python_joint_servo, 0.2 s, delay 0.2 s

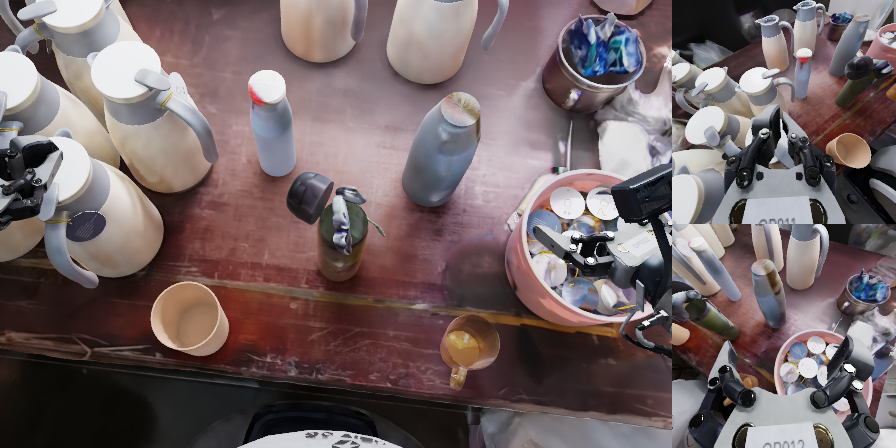R joints -95 -30 113 -133 -13 2 62, 425 -248 262, 76 48 -44, 52 -85 -4, 126. L joints 123 -38 -142 -126 8 -30 -50, 389 348 311, 78 -51 -36, -57 -82 -9, 0. Camera 142 26 874, 34 1 -94, 12 -99 3
right.servo_j([-1.656, -0.522, 1.979, -2.326, -0.221, 0.026, 1.086])
right.gripper.move(0.126)
left.servo_j([2.148, -0.667, -2.482, -2.205, 0.143, -0.515, -0.872])
left.gripper.move(0.000)

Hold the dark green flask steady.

right.servo_j([-1.707, -0.578, 1.956, -2.347, -0.249, -0.047, 1.029])
left.servo_j([2.114, -0.632, -2.373, -2.202, 0.215, -0.526, -0.789])
